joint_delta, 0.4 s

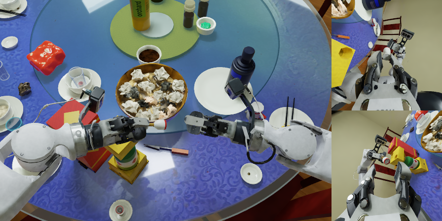R joints -146 28 148 -118 76 -10 11, 439 -36 331, 43 90 -1, 40 -20 -89, 52. L joints 142 32 -143 -103 -94 -2 -40, 448 73 332, 23 -93 -28, -5 -30 95, 21. Camera 137 77 900, 51 -9 -85, -18 -98 0

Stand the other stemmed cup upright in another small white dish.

R475494525503750563533501 L552474495464460424536479
